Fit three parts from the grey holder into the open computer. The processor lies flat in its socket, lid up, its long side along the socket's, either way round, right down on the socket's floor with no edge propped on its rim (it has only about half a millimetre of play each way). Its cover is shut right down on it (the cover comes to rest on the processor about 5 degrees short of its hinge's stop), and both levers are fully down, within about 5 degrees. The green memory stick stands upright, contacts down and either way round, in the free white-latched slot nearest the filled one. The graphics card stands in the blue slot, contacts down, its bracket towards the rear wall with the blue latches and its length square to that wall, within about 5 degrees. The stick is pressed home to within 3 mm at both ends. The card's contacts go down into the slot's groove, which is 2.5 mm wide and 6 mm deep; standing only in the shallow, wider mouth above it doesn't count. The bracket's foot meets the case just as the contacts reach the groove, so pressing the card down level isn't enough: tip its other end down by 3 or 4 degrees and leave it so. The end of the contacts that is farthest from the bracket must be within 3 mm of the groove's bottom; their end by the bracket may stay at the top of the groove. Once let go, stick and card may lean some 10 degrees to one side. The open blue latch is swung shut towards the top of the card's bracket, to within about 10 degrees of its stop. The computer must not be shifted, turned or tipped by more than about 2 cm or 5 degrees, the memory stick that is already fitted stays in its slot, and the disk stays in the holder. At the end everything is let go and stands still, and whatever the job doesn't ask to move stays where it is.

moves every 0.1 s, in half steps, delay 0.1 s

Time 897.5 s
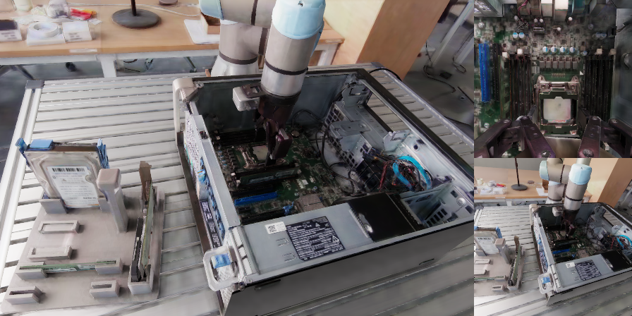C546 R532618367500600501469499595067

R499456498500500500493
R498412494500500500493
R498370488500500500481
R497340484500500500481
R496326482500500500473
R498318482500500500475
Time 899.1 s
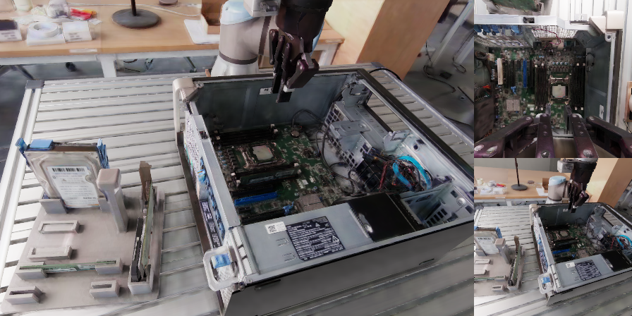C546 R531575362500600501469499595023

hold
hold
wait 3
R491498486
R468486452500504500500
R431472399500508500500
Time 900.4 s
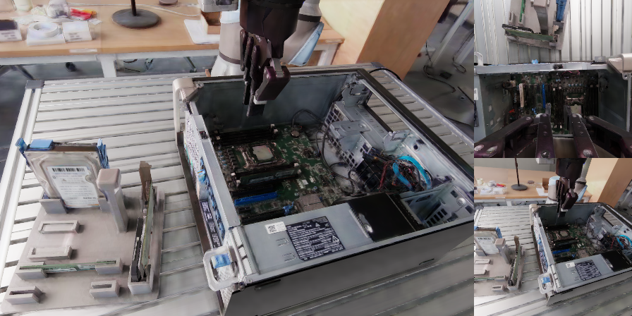C546 R514568340500600501474499597023

R308498332500514500500
R266514319500516500500
R301516355500512500500
R271532353499514498500
R266544368499514498500
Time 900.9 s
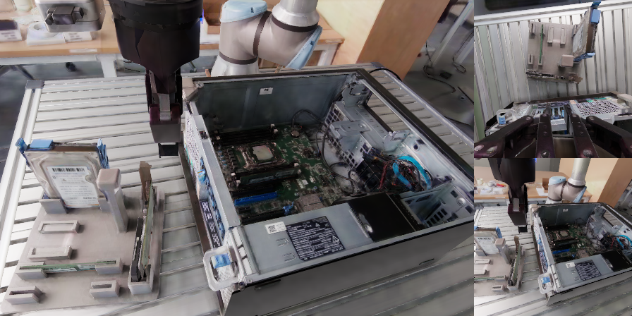C546 R485567314500600501481499598023

R315538401499510498500
R324544415500510500500
R363538440500508500500
R403528460
R438520475
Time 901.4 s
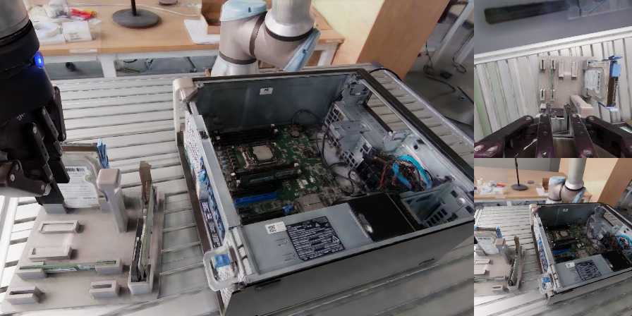C546 R458573299500600500487500599023

R466512487
R481508494
R490504497
R496502499
hold
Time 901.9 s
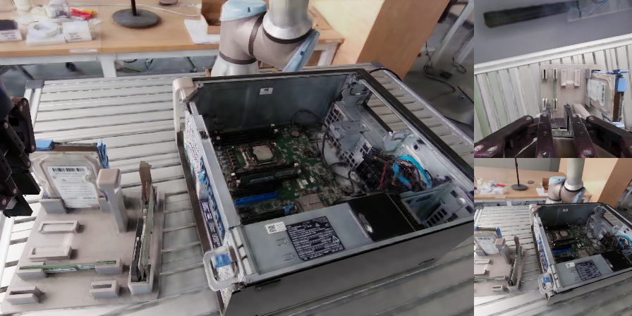C546 R452575297500600500488500599023

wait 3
R499524498
R495584493
R494660489
R495726493
R501752502
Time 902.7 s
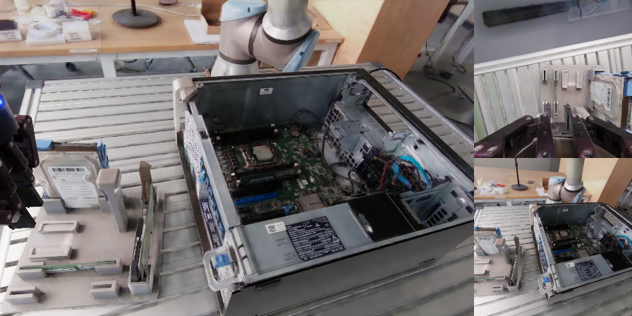C546 R451583296500600500488500599023

R505700507
R506660511
R506600511
R505560507
R501532504
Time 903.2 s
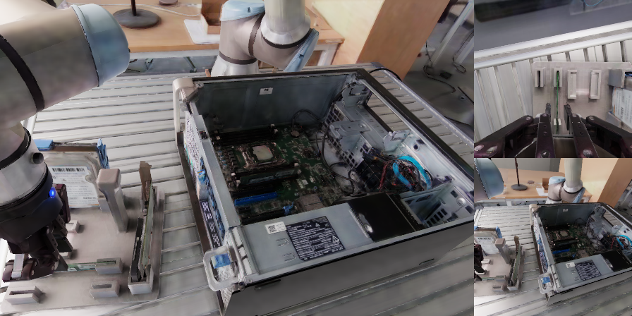C546 R451611296500600500488500599023

R501516502
R501508502
R500504500
hold
hold
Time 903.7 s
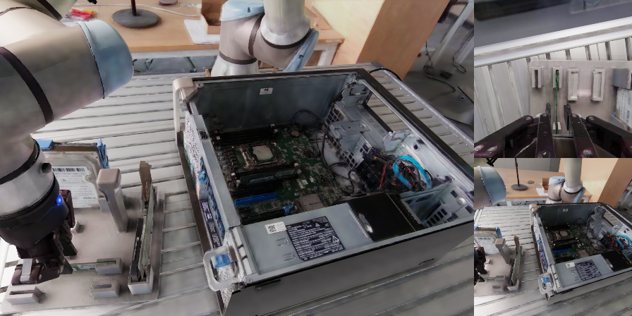C546 R452614297500600500488500599023

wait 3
R500502500500500500493
R500504500500500500493
R500508500500500500493
R502512499
R502512499
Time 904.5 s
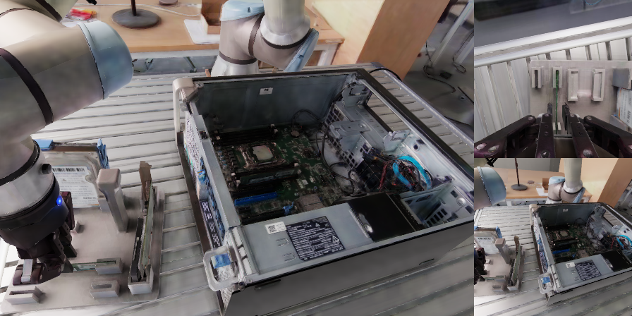C546 R452615297500600500488500599017

R503514501
R503512501
R503510501500500500495
R503510501500500500495
R503510501500500500495
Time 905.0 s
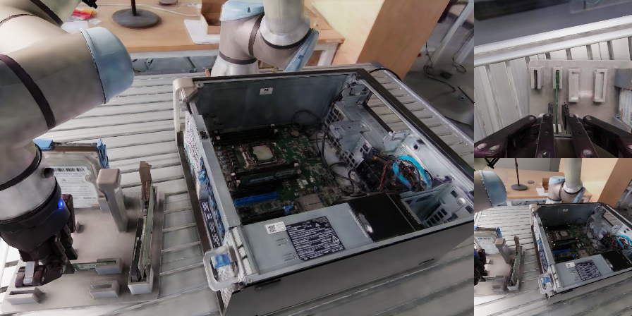C546 R452616297500600500488500599016

R503510501
R502510499
R502510499
R502510499
R503512501
